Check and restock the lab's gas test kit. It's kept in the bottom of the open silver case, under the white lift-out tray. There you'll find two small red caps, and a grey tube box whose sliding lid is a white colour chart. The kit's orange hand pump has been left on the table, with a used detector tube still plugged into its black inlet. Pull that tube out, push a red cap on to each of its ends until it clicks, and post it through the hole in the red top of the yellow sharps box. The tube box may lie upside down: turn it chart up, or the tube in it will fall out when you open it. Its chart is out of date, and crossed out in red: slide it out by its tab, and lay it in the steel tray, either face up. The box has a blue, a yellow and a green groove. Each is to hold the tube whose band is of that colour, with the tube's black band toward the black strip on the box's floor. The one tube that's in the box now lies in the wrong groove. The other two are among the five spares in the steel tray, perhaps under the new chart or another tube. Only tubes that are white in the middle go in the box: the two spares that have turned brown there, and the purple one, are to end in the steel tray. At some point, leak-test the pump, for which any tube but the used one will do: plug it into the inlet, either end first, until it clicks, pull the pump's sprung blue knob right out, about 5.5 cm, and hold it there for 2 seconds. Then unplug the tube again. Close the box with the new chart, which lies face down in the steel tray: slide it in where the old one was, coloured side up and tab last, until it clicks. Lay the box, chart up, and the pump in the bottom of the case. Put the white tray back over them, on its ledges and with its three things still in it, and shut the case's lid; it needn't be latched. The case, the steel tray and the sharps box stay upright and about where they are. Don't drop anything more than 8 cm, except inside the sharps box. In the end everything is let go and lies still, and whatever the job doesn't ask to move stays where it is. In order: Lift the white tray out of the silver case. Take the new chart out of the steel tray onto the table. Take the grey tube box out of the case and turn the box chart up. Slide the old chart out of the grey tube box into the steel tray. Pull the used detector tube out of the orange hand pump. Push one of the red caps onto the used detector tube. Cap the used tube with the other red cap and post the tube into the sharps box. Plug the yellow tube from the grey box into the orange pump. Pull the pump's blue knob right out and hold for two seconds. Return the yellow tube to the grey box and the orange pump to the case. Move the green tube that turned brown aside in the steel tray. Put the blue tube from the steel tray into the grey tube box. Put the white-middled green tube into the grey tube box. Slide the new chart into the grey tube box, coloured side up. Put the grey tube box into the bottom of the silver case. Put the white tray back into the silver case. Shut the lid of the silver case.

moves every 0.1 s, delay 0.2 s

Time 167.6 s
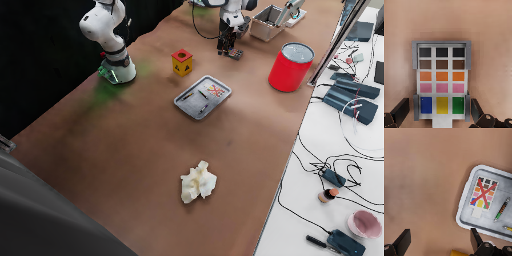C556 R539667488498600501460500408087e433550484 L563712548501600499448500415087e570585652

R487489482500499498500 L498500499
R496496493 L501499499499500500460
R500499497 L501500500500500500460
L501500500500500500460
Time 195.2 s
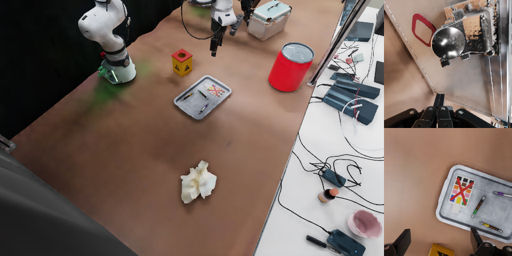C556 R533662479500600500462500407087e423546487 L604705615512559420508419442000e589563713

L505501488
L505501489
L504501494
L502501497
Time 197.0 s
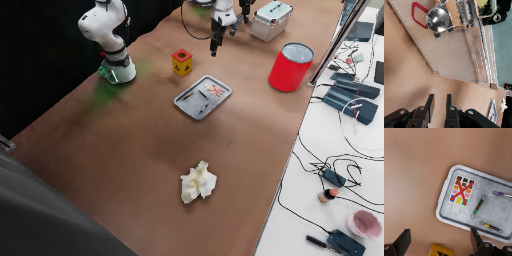C556 R533662479500600500462500407087e423546487 L597694616512558419508418443029e571552708

L493492501500500500512
L496495499e476497490
L502502503
L503503503
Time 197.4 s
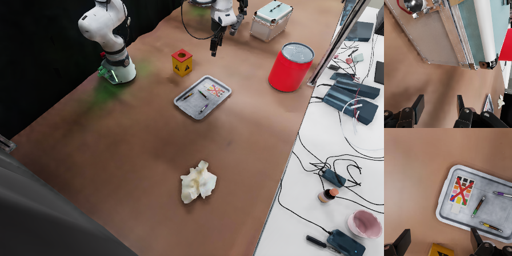C556 R533662479500600500462500407087e423546487 L592689616512559420508419442050e548545698

hold
hold
hold
hold
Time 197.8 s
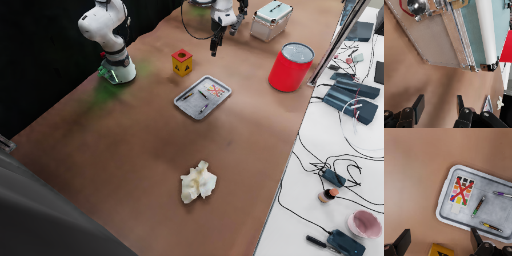C556 R533662479500600500462500407087e423546487 L593690617513558420508419443049e548545698

hold
hold
hold
hold
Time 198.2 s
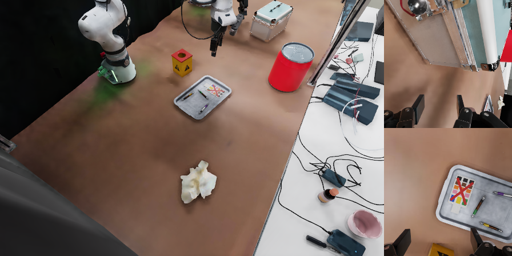C556 R533662479500600500462500407087e423546487 L593690617513558420508419442049e548545698

hold
hold
hold
hold
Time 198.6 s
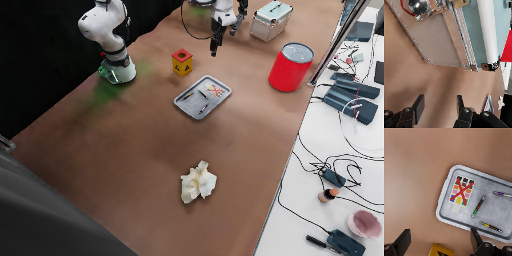C556 R533662479500600500462500407087e423546487 L593690617513558420508419442049e549545699

hold
hold
hold
hold
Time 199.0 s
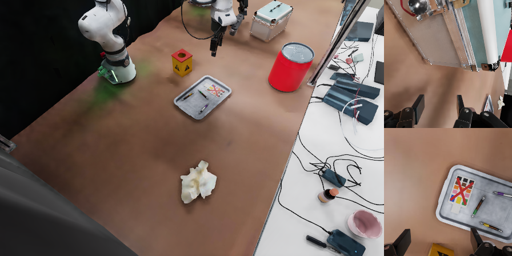C556 R533662479500600500462500407087e423546487 L593690617513558420508419442049e549545699

done
